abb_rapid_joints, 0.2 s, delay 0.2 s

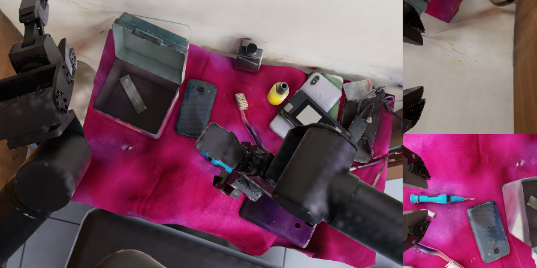R joints -53 -32 86 -110 -58 65 -8, 303 -14 55, 8 30 -95, 96 -27 0, 31. L joints 10 23 -17 -134 86 -60 70, 417 339 262, 68 31 -67, 51 45 73, 62. Camera 200 9 1060, 14 5 -99, 32 -95 0
T_ROB_R: MoveAbsJ [-52.8,-32.5,85.8,-109.7,-57.6,65.2,-8.1], vmax, fine, tool0;
T_ROB_R: g_MoveTo 31.4;
T_ROB_L: MoveAbsJ [10.0,22.6,-16.7,-134.3,86.1,-60.0,70.0], vmax, fine, tool0;
T_ROB_L: g_MoveTo 61.7;

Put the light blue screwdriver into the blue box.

T_ROB_R: MoveAbsJ [-52.3,-29.6,87.1,-105.5,-55.7,63.4,-7.2], vmax, fine, tool0;
T_ROB_R: g_MoveTo 31.8;
T_ROB_L: g_MoveTo 61.8;
